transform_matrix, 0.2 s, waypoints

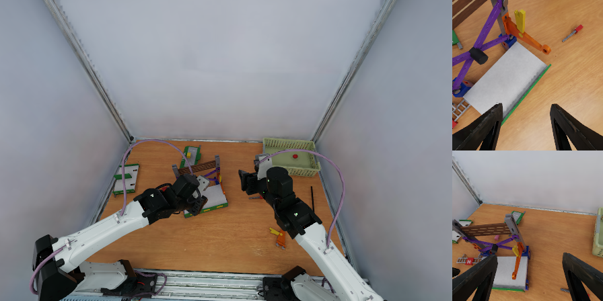R 325 -134 320, 82 43 -39, 38 -90 -20, 65. L 267 47 204, 49 -35 -80, -55 -84 3, 49. Camera -51 -64 895, 63 2 -77, 3 -100 0
right matrix: 0.436 0.379 0.816 0.325 -0.019 -0.903 0.429 -0.134 0.900 -0.202 -0.387 0.320; gripper: 0.065
left matrix: 0.680 -0.546 0.489 0.267 -0.423 -0.837 -0.348 0.047 0.599 0.030 -0.800 0.204; gripper: 0.049

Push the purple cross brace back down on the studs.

right matrix: 0.719 0.163 0.676 0.290 -0.070 -0.950 0.304 -0.175 0.692 -0.266 -0.672 0.223; gripper: 0.066
left matrix: 0.755 -0.150 0.638 0.296 -0.174 -0.984 -0.026 0.067 0.632 -0.091 -0.769 0.190; gripper: 0.048
